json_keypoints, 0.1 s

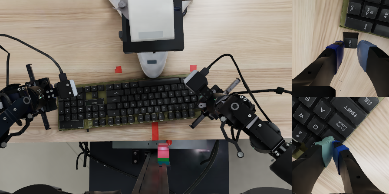R 198 -134 39, 20 17 -96, 70 -71 2, 0. L 216 284 60, 18 -1 -98, -96 -23 -17, 16. Camera 147 -7 853, 7 4 -100, -1 -100 -4
{"right": {"points": [174.1, -155.1, 155.1, 191.1, -127.3, 39.2, 205.1, -141.5, 39.5]}, "left": {"points": [195.1, 285.8, 178.0, 199.2, 279.9, 56.9, 233.5, 288.2, 62.9]}}

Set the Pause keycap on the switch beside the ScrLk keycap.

{"left": {"points": [167.1, 260.3, 178.8, 173.6, 253.0, 58.2, 203.7, 260.4, 63.4]}}
